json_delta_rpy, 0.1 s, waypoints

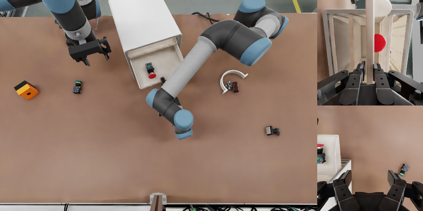R 431 -224 363, -1 0 -100, 34 -94 0, 68. L 422 40 157, -94 -34 2, 3 -3 100, 14. Camera 834 32 938, -34 -2 -94, 0 100 -2

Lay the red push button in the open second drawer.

{"right": {"position": {"x": -0.1, "y": -0.1, "z": -0.1}, "rotation": {"roll": 0.0, "pitch": -0.1, "yaw": 0.2}}, "left": {"position": {"x": -21.3, "y": -7.9, "z": 0.7}, "rotation": {"roll": -0.2, "pitch": -0.3, "yaw": -0.3}, "grip": 0.00}}
